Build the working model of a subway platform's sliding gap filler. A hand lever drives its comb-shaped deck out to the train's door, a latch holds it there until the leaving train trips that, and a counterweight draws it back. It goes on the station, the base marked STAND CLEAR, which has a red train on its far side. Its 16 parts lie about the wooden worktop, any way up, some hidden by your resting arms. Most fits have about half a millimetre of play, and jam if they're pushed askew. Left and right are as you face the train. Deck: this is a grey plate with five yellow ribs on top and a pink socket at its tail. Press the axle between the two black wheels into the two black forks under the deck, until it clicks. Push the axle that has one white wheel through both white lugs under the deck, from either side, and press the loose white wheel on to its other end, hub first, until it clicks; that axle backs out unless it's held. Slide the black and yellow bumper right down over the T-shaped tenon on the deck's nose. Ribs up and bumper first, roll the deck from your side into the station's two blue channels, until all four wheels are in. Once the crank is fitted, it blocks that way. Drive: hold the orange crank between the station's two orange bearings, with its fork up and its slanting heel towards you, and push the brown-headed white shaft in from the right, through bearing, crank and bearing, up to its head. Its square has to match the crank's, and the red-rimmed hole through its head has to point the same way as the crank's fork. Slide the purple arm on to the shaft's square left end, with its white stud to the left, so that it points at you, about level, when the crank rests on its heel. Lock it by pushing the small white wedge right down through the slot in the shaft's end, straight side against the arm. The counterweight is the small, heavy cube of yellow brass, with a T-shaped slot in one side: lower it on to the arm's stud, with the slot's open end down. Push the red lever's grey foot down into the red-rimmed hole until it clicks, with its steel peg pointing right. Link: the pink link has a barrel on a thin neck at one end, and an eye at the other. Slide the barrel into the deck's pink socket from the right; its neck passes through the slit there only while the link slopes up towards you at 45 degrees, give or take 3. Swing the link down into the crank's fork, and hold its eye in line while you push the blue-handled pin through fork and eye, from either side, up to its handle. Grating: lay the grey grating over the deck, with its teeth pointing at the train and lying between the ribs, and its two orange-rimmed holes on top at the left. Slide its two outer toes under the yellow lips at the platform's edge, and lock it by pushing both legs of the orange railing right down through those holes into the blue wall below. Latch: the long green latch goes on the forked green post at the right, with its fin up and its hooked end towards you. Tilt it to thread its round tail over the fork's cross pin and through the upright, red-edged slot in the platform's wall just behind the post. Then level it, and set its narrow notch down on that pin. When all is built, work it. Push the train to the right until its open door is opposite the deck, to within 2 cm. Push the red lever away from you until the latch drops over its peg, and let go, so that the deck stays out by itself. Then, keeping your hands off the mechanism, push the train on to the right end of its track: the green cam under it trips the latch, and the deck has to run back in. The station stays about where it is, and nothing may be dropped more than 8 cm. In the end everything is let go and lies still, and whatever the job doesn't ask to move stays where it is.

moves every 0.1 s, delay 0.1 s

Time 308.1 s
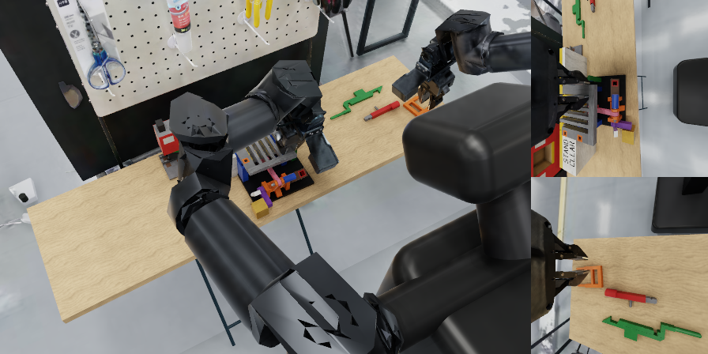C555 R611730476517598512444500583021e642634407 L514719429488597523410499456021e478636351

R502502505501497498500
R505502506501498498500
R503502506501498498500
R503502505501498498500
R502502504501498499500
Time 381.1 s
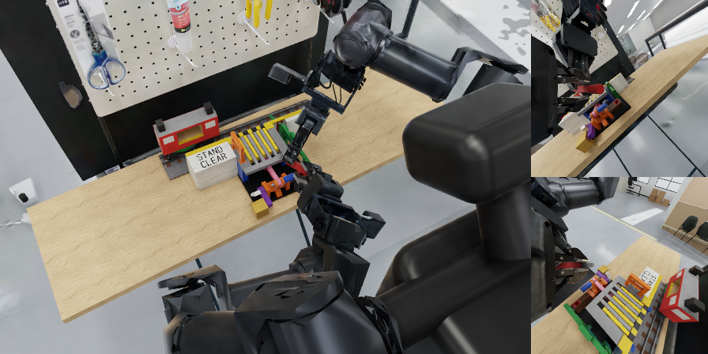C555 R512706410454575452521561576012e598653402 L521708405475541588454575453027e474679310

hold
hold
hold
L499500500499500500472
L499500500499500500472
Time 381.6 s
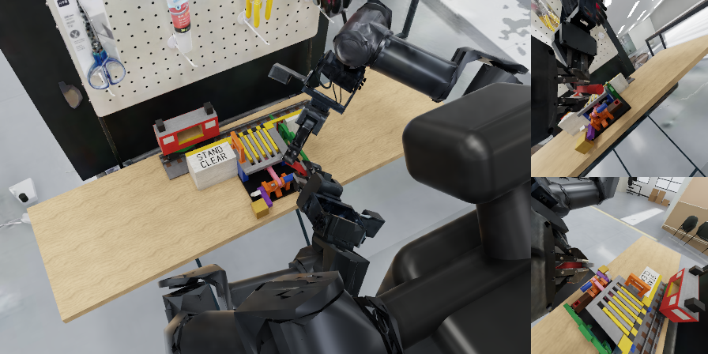C555 R512706410454575452521561576012e598653402 L521709406475541588454575453022e474679310

L499499500500500500484
L499501499500499500486
L499501499500499500486
L499501499500500500486
hold
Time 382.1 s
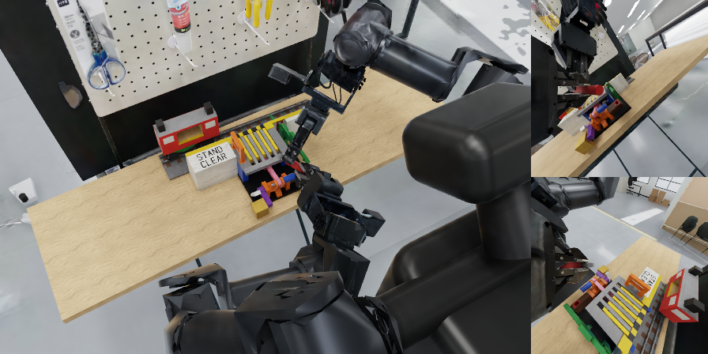C555 R512705410454575452521561576012e598653402 L521708406475541588454575452014e474679311

hold
hold
hold
R500501500500500500515
R500501500500500500515
R500501500500500500512
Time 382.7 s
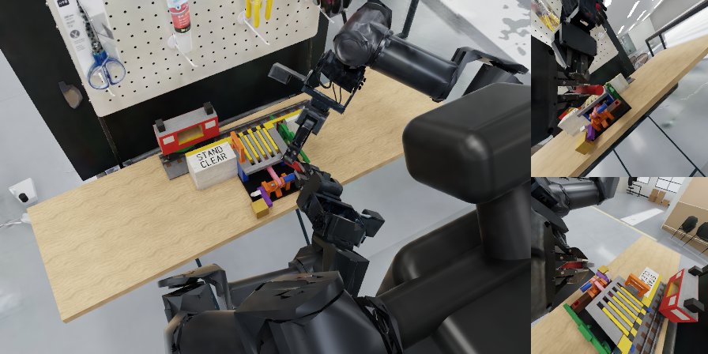C555 R512705410454575452521561576017e598653402 L520708406475540588454575453014e474679310

hold
hold
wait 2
R503495503
R507489507
R509485514500500501500 L501498500
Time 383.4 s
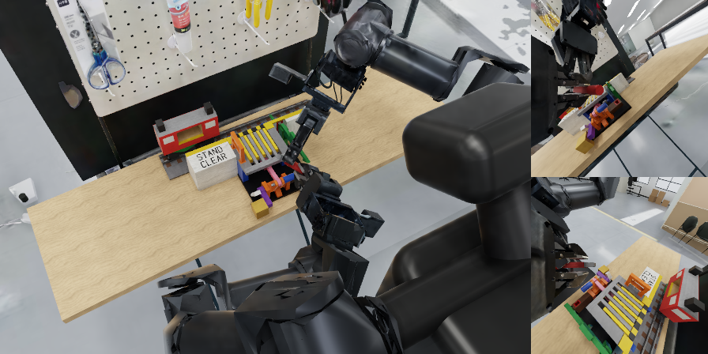C555 R513705410454575452521562576025e599652403 L520709405475541588454575452014e473679310

R510485520499501502500 L501497499499500499490
R509500515496502505500e518489509 L505490496498501494490
R509514507493503508500e523500505 L507483493498502490490
R516527498490504508500 L507476492498502487490
R517530489488505509500 L508475491497502485490
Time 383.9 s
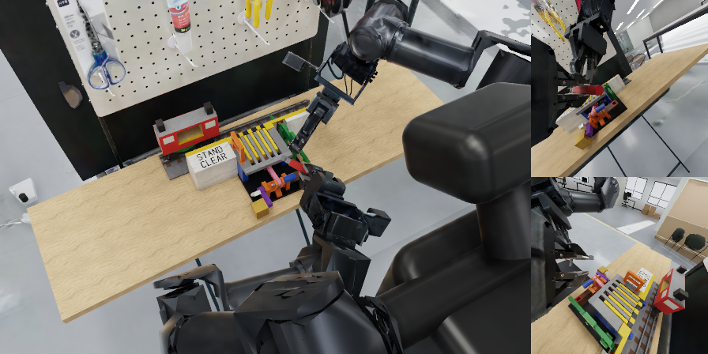C555 R517704415445565447515570570025e606649406 L523705402481547586461577450014e472678309

R514526487491503506500 L505479495498501489490
R513524485491502506500 L504483497498501491490
R511524482490503509500 L504485496497502489490
R515528482491503507500 L504483496498502488490
R516528481491503507500 L503486498498501489490
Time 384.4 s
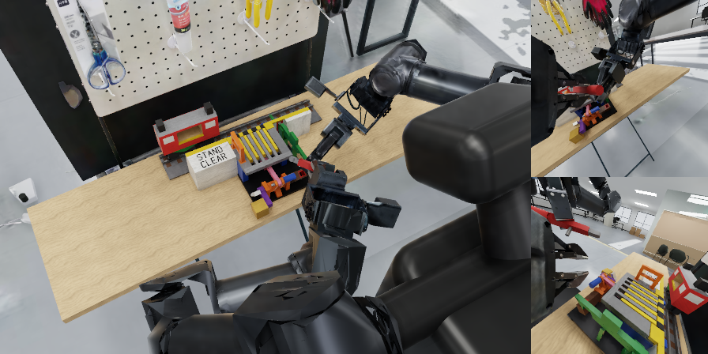C555 R523716409433546441507582556025e617660401 L527698399496556583477580445014e467675308

R515527479491503507500 L503488499498502488490
R517529478491503506500 L503489498498502488490e494498489
R516527477493502505500 L501491498498501489490e495500488
R517528476495501503500 L502494499497501488490
R517526475496500502500 L501495500497501488490
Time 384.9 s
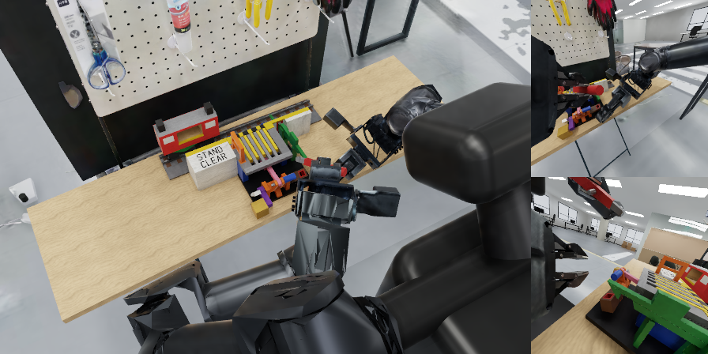C555 R530728399426529440499589545025e626669393 L530694397511560579492580441014e464674304

R514521477 L501497502497502486490
R512517480 L501500503496503484490
R507509489 L497502506496502483490
R503504495 L495505508496501483490
L493511511495501483490
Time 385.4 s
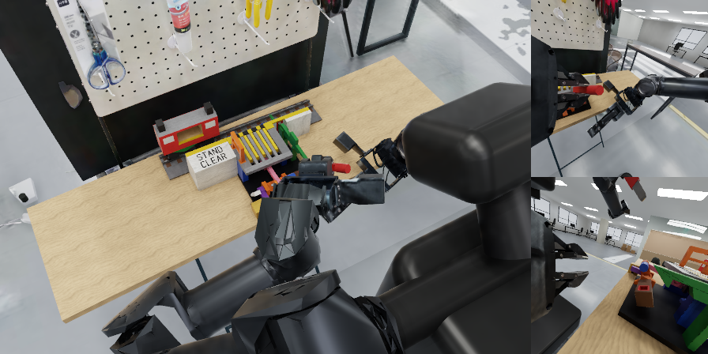C555 R535737390426527439498591542025e631674388 L532695398533560573511574434014e462673296

L493515512495501483490
L490520515495501483490
L490524516495501483490
L488527518495500484490
L490526516496501486490
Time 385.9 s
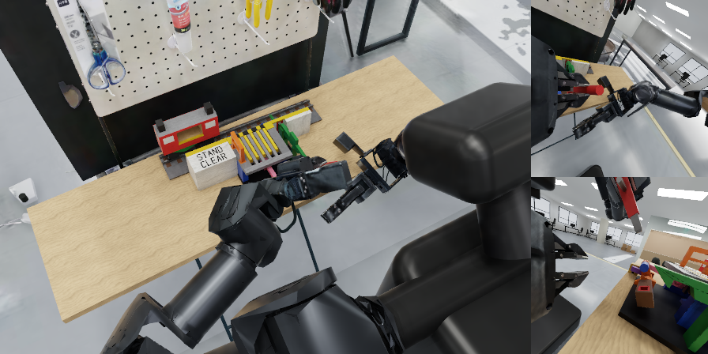C555 R535737390426527439498591542025e631674388 L531704404555553565530560426014e463675292

L491520513497501490490
L493516511498500493490
L495513510499500495490
L495510509499500496490
L495507508499500497490
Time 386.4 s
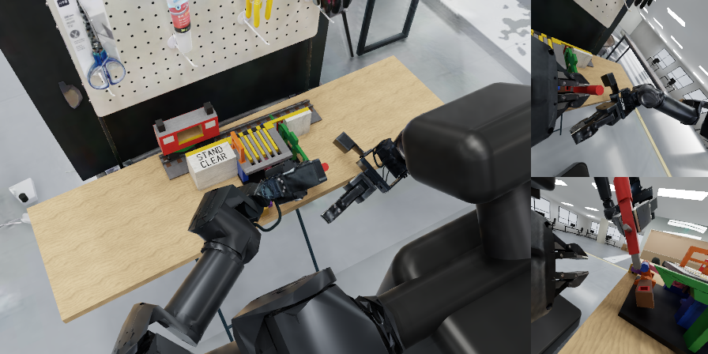C555 R535737390426527439498590543025e631674388 L529714409564547561537551422014e467678294

L496504507500500497490
L497503506
L497501505
L498501505
L498502505500500499490
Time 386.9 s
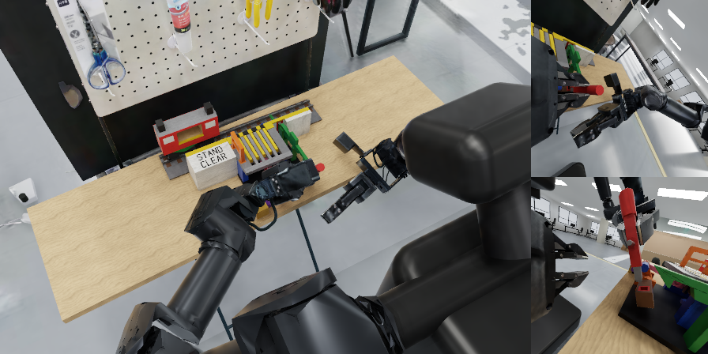C555 R535737390426527439498590543025e631674388 L528718411566545560539549422014e468679296

L497504505
L498501503
L499499502
L500498502
L500497502
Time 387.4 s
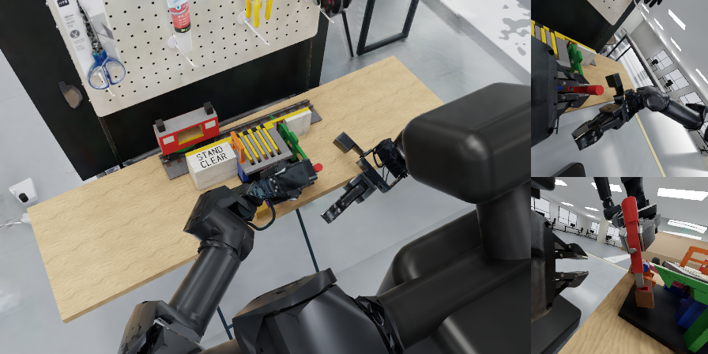C555 R535737390426527439498590543025e631674388 L527719412566545560539548421014e469679297

L500497501
L500497501
L499498501
L499498501
L499498501
L499498501
L499498501
L499498501
L499499501
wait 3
L499500502
L498501503
L499501503
L500501502
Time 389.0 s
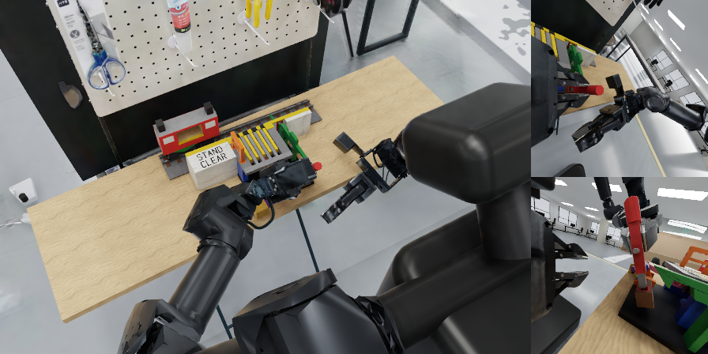C555 R535737390426527439498590543025e631674388 L526719413566545561539548422014e469679298

hold
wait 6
L500501500
L500502500
L500502501
L500502501
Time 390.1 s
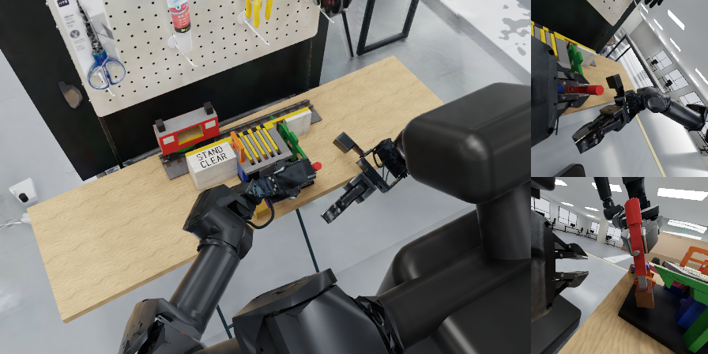C555 R535737390426527439498590543025e631674388 L527720413566544560539548422014e469679298

L500502501
L500503501
L500503502
L499505503
L499506503
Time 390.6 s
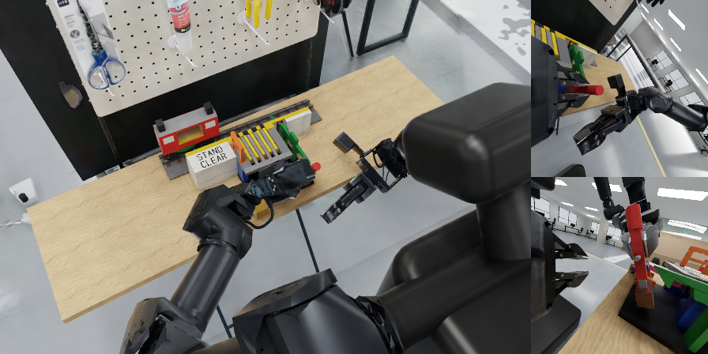C555 R535737390426527439498590543025e631674388 L526721414566545560539548422014e470680299

L500504502
L499504502
L499506503
L499505502
L499504502
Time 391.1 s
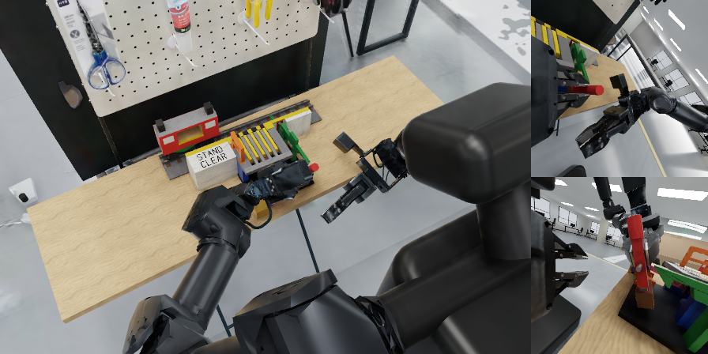C555 R535737390426527439498590543025e631674388 L525724415566544560539548422014e471680300

L499504502
L500503501
hold
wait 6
L500501501500500499514
L500501500500500499514
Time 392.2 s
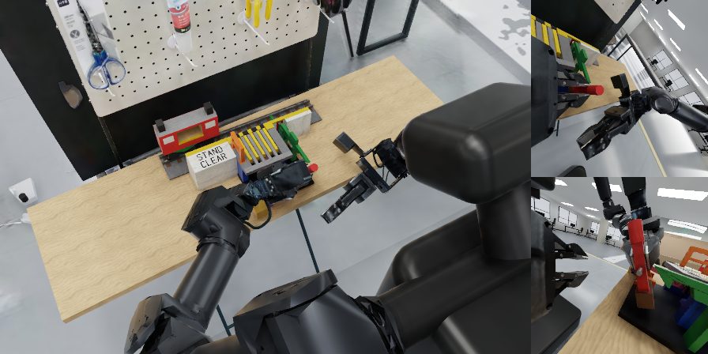C555 R535737390426527439498590543025e631674388 L525725416567544560539548422015e471680301

L499501500500500500512
hold
hold
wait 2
R500499501501502499500 L496499497
R500498502503504498500 L493496494
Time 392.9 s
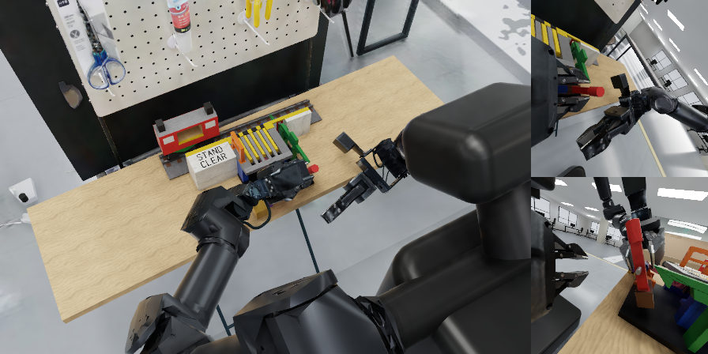C555 R535737390425527439498590543025e632674388 L525725415567544560539548422027e471680301

R501496503507507496500 L483489490500498500500
R501495504510510494500 L474485488499496500500
R502494503509509495500 L468484493499494502500
R503496502507508496500 L468484498499492502500
R502496502507508496500 L469483501500492502500
